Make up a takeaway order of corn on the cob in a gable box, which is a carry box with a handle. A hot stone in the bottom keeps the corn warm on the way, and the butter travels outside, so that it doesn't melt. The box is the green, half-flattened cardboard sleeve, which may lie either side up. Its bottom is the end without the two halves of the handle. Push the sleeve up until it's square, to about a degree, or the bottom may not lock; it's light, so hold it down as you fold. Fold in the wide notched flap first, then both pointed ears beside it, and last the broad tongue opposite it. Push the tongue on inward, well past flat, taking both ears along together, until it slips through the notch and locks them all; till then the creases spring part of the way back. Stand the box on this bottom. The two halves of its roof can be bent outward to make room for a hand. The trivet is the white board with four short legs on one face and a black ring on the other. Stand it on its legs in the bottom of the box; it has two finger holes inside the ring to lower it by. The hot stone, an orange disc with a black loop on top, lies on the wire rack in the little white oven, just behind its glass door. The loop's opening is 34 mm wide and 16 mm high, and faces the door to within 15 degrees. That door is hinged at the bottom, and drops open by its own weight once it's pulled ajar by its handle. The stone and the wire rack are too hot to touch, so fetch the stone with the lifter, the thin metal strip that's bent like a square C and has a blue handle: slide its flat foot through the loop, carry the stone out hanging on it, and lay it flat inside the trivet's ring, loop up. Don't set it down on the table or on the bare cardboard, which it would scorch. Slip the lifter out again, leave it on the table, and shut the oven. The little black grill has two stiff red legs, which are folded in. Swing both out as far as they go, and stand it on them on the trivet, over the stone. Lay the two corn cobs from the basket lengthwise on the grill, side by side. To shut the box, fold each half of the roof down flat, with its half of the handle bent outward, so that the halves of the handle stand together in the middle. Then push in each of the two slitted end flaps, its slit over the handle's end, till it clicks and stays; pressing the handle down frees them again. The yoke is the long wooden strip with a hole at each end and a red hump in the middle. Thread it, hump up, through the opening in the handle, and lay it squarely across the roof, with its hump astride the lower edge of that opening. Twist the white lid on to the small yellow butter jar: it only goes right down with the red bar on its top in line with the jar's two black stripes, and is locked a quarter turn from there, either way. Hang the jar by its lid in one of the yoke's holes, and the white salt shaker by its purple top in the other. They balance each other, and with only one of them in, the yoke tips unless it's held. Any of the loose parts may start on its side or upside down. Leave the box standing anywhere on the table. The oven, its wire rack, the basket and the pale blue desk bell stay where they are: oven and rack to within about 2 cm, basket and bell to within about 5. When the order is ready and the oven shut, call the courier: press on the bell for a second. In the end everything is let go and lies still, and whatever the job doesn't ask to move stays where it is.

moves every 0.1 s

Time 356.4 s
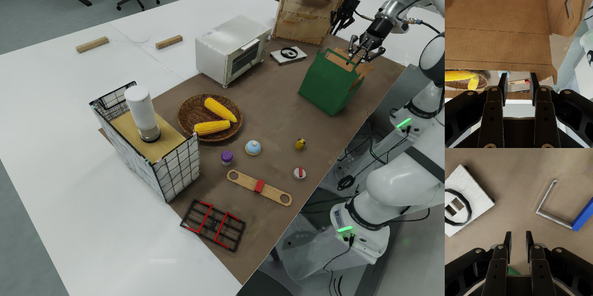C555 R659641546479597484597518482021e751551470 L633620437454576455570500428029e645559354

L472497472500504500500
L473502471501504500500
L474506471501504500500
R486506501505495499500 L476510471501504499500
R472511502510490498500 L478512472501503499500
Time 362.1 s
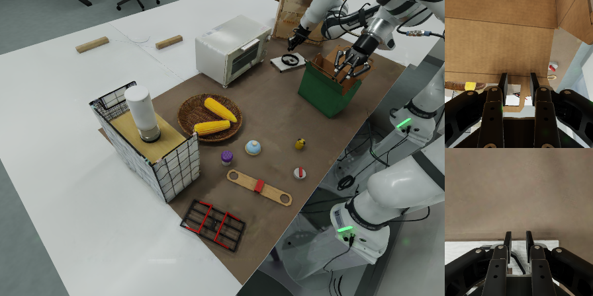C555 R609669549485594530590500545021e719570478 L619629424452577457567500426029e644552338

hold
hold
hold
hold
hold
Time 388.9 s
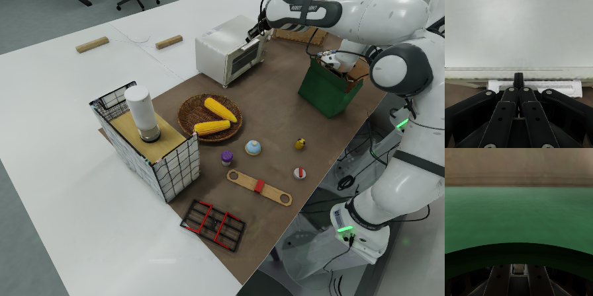C555 R635676453500600500445500583009e739553455 L535630491458584535564501577000e618570363

hold
hold
hold
hold
hold
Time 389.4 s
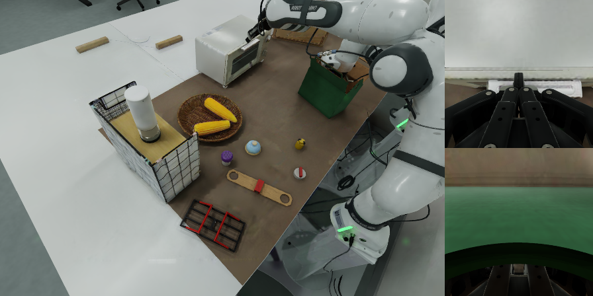C555 R635676453500600500445500583009e739553455 L535630491458584535564501577000e618570363

hold
hold
hold
hold
hold
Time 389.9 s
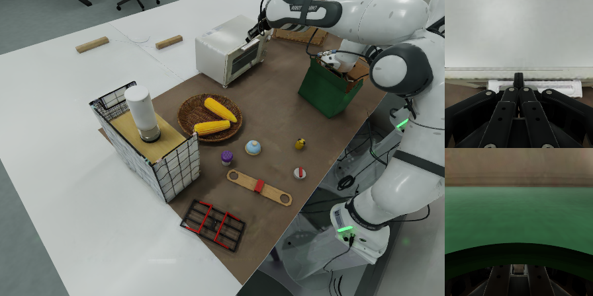C555 R635676453500600500445500583009e739553455 L535630491458584535564501577000e618570363

hold
hold
hold
hold
R500500500500500500514
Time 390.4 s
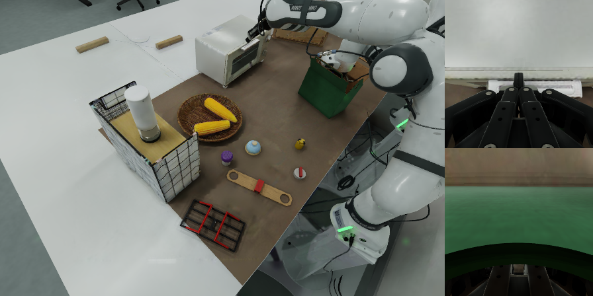C555 R635676453501600500445500583009e739553456 L535630491458584535564501577000e618570363

R500500500500500500513
R500500500500500500513
hold
hold
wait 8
R500485500 L500502500
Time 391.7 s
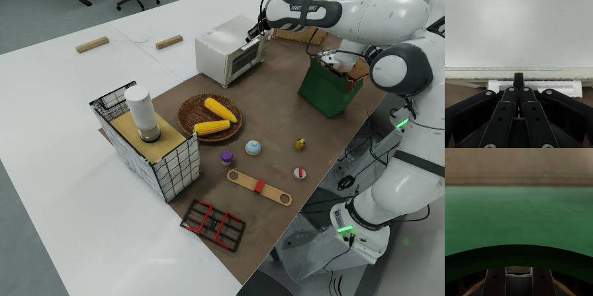C555 R635676453501600500445500583022e739553455 L535630491458584535564501577000e618570363

R500470500 L500503500
R501456500 L499504499
R503462499 L499503499
R504459497 L499503499
R506458496 L499503500
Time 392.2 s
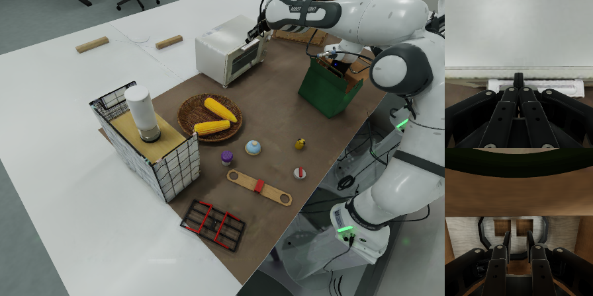C555 R634664454501600503445498584022e744551453 L534631491458584535564501577000e618570363

R505453495497499500500 L500503500
R504464495497499500500 L500503500
R504463495497499500500 L499503500
R504461494497499500500 L499504499
R504455494496498500500 L499504499
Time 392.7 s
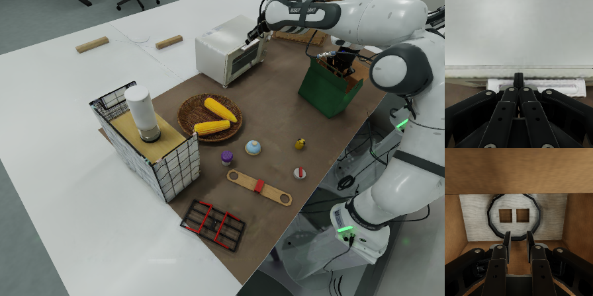C555 R634650455501600503446498584022e749550451 L534632491458584535564501576000e618570363

R503465494496498500500 L499503499
R504463494497498500500 L499503499
R504461495497499500500 L499503499
R503455495496499500500 L499503499
R503465495496499501500 L499503499
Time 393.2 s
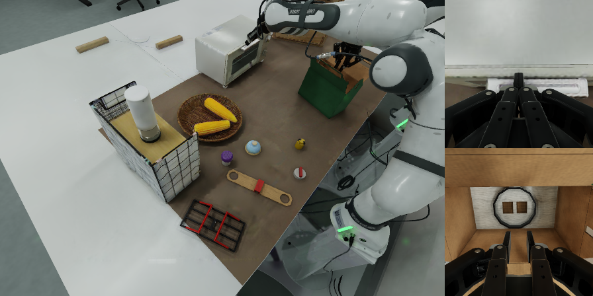C555 R634635455501600503446498584022e752549449 L534633491458584535565500576000e617570363

R506466503495502500500 L499504499
R509468512495505498500 L500506499
R510470515495507498500 L500507499
R511476523494511497500 L500509499
R513484529494514496500 L500511499
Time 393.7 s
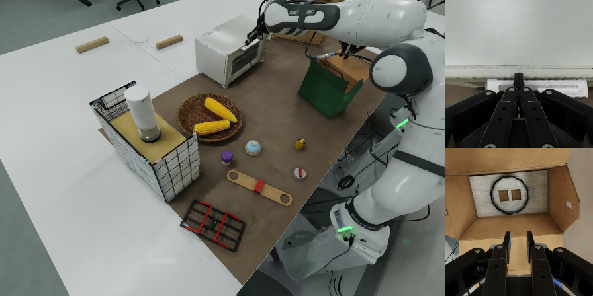C555 R638624463504600502453500588022e754548450 L534633491458583536565500576000e617570363

R513491528494514496500 L500512498
R514494530494516495500 L504513495
R513496531494517495500 L508514491
R511496527494516495500 L510514489
R510498529494516495513 L514515485
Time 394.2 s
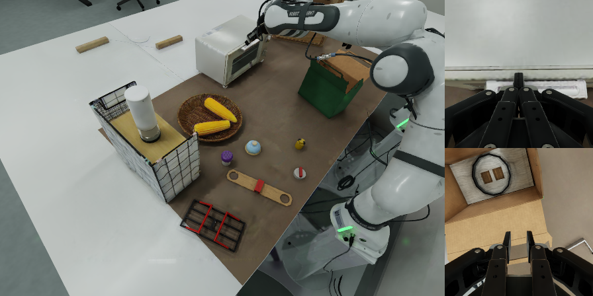C555 R644622478511599498472505596022e753548453 L534633491458582537565499576000e618569362

R510499531494517495513 L517517482497499499500
R508499528494516495512 L518517481497498499500
R508503530495516495500 L519518480497498499500
R508506532495517494500 L519519480497498499500
R507508530496516495500 L518519481497497499500
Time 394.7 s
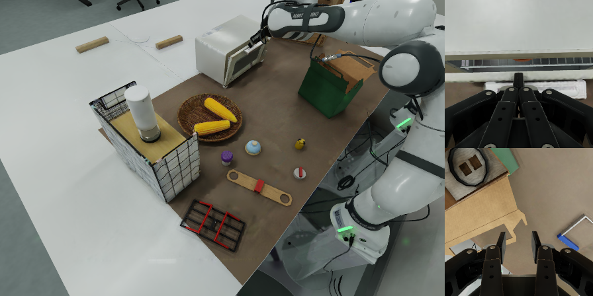C555 R650622492517598492493509599035e750549457 L539634488459583538566499575000e620566359

R507513531497515494500 L517519481497497499500
R508518532497515494500 L516520482497497500500
R508522533498515494500 L515520483498497500500
R509526534499515493500 L515521483498497500500
R509529533499514493500 L514521484498497500500
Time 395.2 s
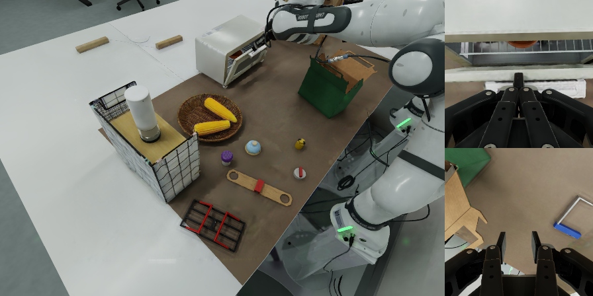C555 R654629506523596486514511598035e746551464 L543636484459583537566499575000e622563356

R508531532499513493500 L514522484498497500500
R507533531500513494500 L513522485499497500500
R506535530500513494500 L512522485499497500500
R505536530501512494500 L512522485499497500500
R501526521501508497500 L509520488498497500500
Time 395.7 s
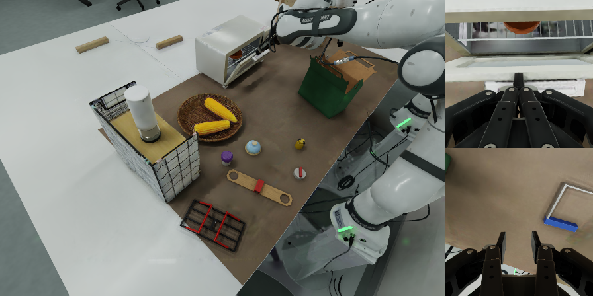C555 R660642518529594482531509595035e741555471 L548638480460584537566499575000e624561353

R499527522501508497500 L505518491498497501500
R500529523501509497500 L501515495499497501500
R502534527502510496500 L498514497499497501500
R500527521501508498500 L497513498500497501500
R500530522501508498500 L495505500500497501500
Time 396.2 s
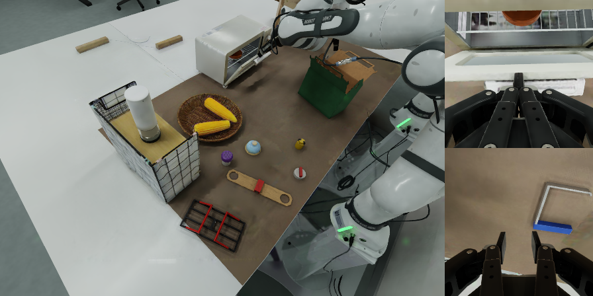C555 R662651525533592480541506591035e737558476 L550639479460584536566499575000e625560352

R500531524502509497500 L494497501500497501500
R502535528502510496500 L492490502500497501500
R499528522502507497500 L492490502500497501500
R500532519501506498500 L492480500499497501500
R502535516502506498500 L494473498499497501500
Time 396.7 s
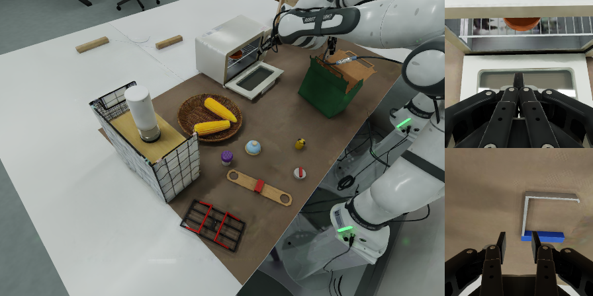C555 R665662534536590477551502586035e733563482 L548637480459583537566499575000e625559351

R502530512502505499500 L495474497498497501500
R503529506501504500500 L498470491
R503527500 L500470487
R504524496 L502471485
R504518495 L502477487
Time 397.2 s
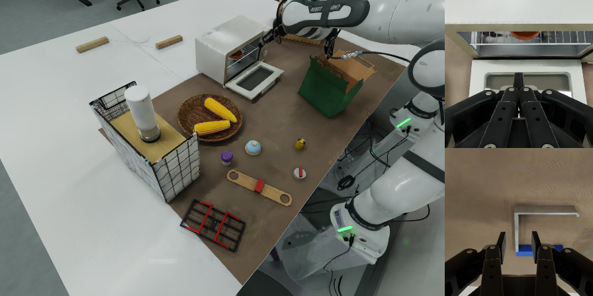C555 R667672536537590476554500584035e731565485 L548627478458583537565499576000e626558349

R502512496 L502481488
R501507497 L502484489
R500505498 L503486489
R500504498 L503487489
R500504498 L503487489
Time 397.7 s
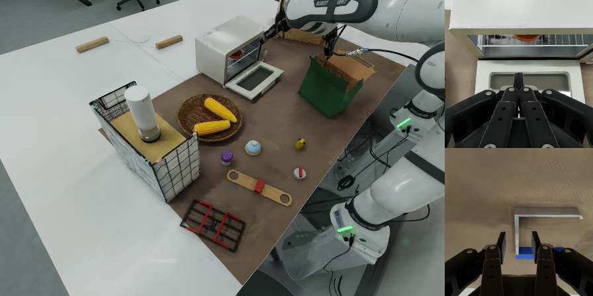C555 R667673536537590476554500584035e731565485 L548622476457583536565500576000e627556346

R500504498 L503488490
R500504498 L503488490
R501503497 L504489490
R501501497 L503492491
R502499497 L503494492
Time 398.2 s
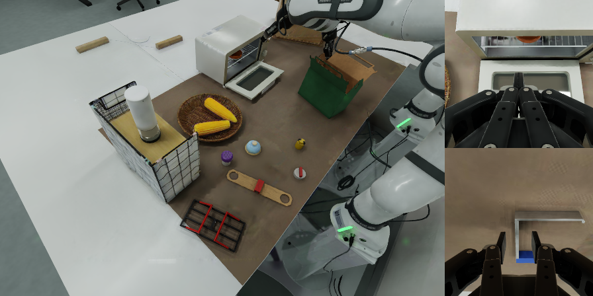C555 R667674536536590477554500584035e731565485 L548619475457583536565500576000e628556345

R501498498 L503496493
R501497498 L503498494
R501497498 L503498494
R501497498 L503497495
R501497498 L502497496
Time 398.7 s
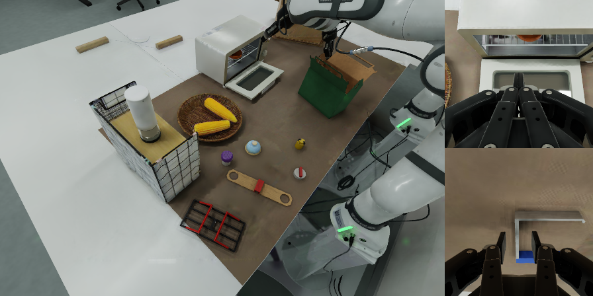C555 R667674536536590477554500584035e731565485 L548619474457583536564501577000e628555344

R501498498 L502498496
R501498498 L502498496
R501499498 L502498496
L502498496
L502498496
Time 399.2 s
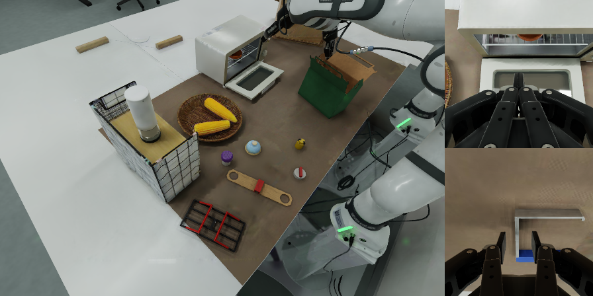C555 R668674535536591477554500584035e731565485 L549619474457583535564501577000e628555344

L502498497
L502498499
L501499500
hold
hold
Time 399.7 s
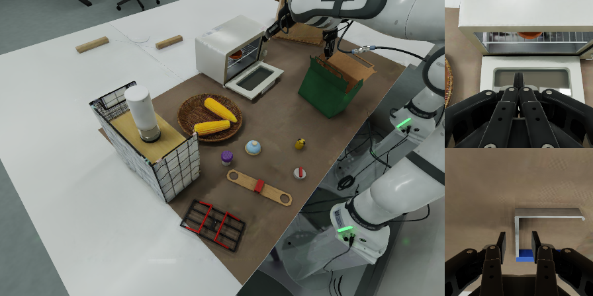C555 R668674535536591477554500584035e731565485 L550618473458584535564501577000e629555344

L498501500
hold
hold
hold
hold
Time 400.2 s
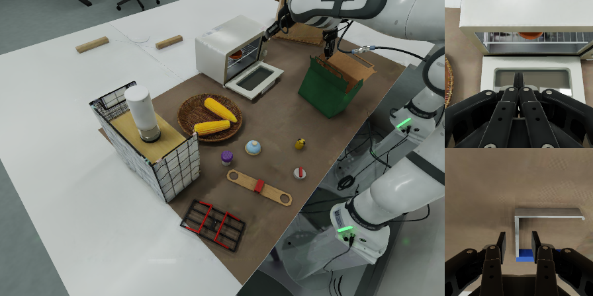C555 R668674535536591477554500584035e731564485 L549618473458584534564501577000e629555344

hold
hold
hold
hold
hold
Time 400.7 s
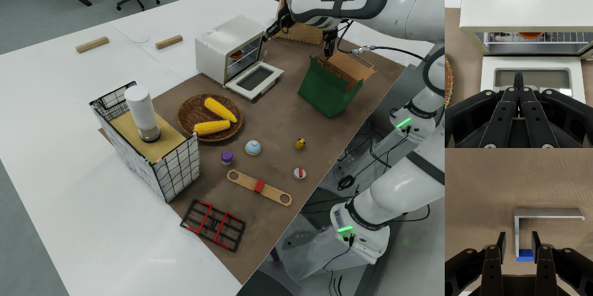C555 R668674535536591477554500584035e731564485 L549618473458584534564501577000e629555344

hold
hold
hold
hold
hold
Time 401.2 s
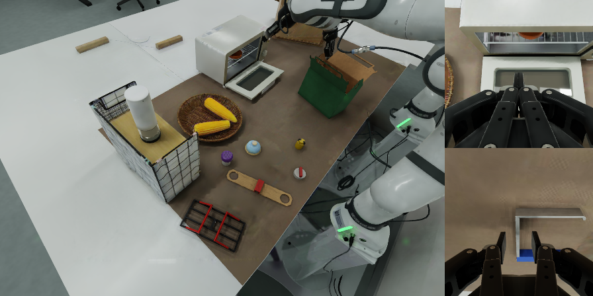C555 R668674535535591477554500584035e731564485 L549618473458584534564501577000e629555344

hold
hold
hold
hold
hold
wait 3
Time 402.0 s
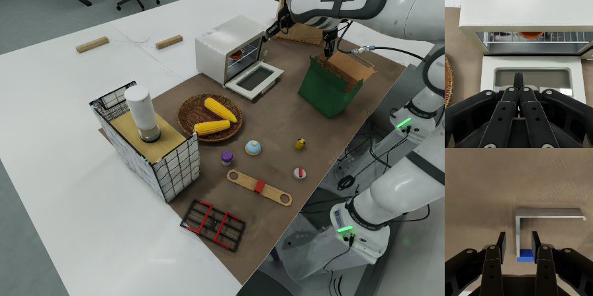C555 R668674535535591477554501584035e731564485 L549619473458584534564501577000e629555344

hold
hold
hold
hold
hold
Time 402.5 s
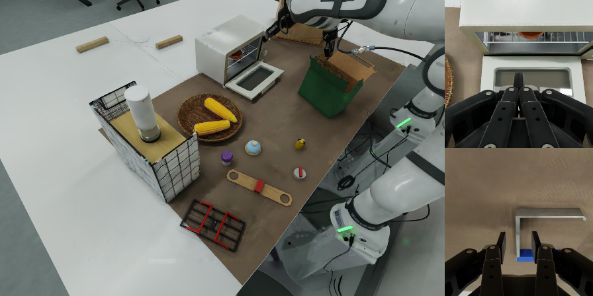C555 R668674535535591477554501584035e731564485 L549619473458584534564501577000e629555344

hold
hold
hold
hold
hold
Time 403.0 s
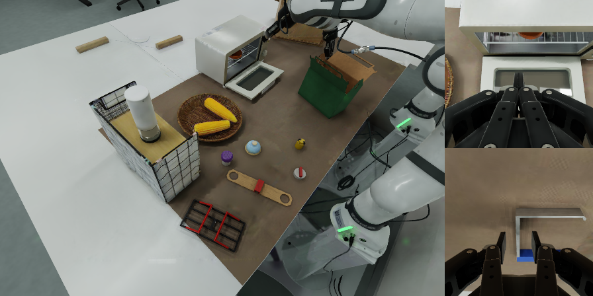C555 R668674535535591477554501584035e731564485 L549619473458584534564501577000e629555344

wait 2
R501504499
R503508498
R504511497
R504510497
R504509497
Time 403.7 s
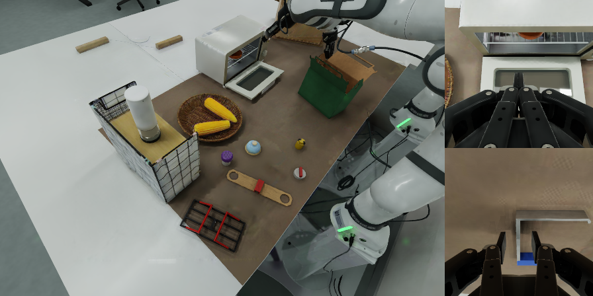C555 R668676534535591477554501584035e731564485 L549618473458584534564501577000e629555344

R503509498
R503507498
R503507498
R503507498
R503505499
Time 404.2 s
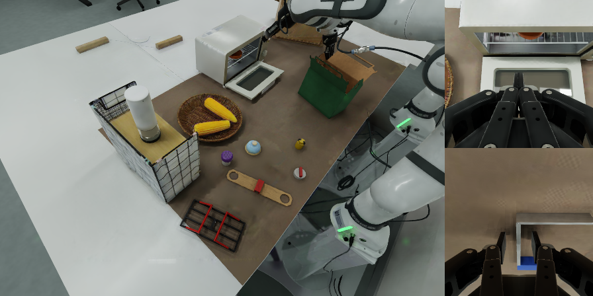C555 R669679534535591476554501584035e732564485 L549618473458584535564501577000e629555344

R502504500
R501502500
hold
hold
hold
R501501500500499499466
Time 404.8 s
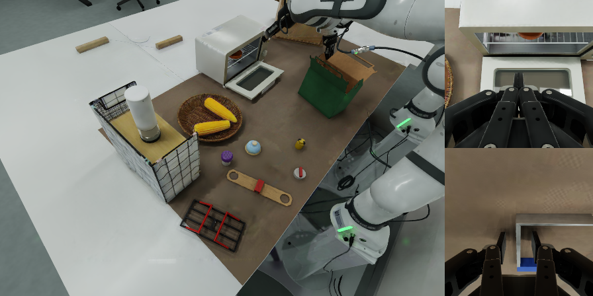C555 R670680533535591476554501584034e732564485 L549618473458584534564501577000e629555344

R501500500500499499466
R500500500500499499467
R501500501500499499483
R501501501500499499495
R501501501500500499495
R501501501500500499495
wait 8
R501485501
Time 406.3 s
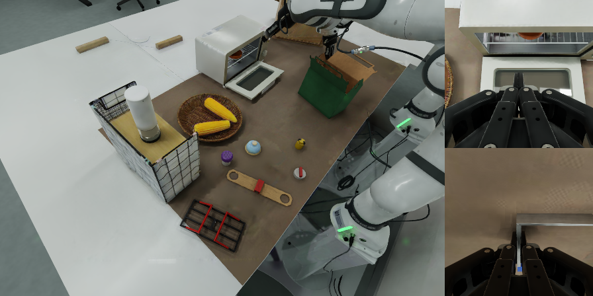C555 R670679533535591476554501584006e732564485 L549618473458584535564501577000e629555344

R500470500
R499456501
R499460501
R493456496499502503495
R489454490497504505495
